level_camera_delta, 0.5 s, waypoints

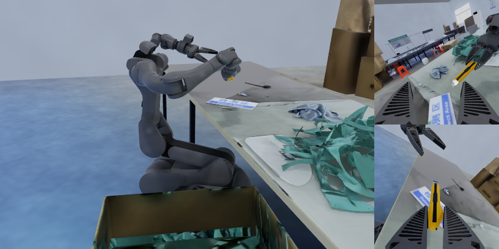R 243 390 1865, 11 46 88, 88 -46 13, 38. L 158 312 2082, 89 26 -38, -45 34 -83, 119. Base. Camera 619, 0 34 94, 100 0 0

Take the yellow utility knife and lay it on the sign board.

R500500500500500500462 L530458445513542492500 B500500500
